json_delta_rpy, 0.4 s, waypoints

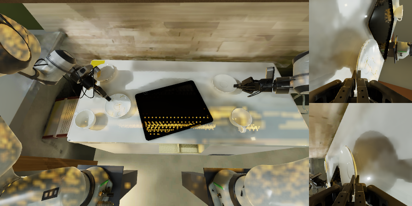R 533 -474 43, 32 77 -55, -20 -52 -83, 4. L 438 312 38, -47 -71 -52, -31 -42 85, 4. Camera 84 19 709, 44 2 -90, 2 -100 -1

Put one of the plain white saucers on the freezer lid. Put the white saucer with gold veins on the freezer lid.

{"right": {"position": {"x": 7.9, "y": -2.9, "z": -19.4}, "rotation": {"roll": 1.0, "pitch": 0.2, "yaw": -0.1}, "grip": 0.27}, "left": {"position": {"x": -1.1, "y": 6.4, "z": -13.2}, "rotation": {"roll": 1.8, "pitch": 0.4, "yaw": -2.1}, "grip": 0.28}}
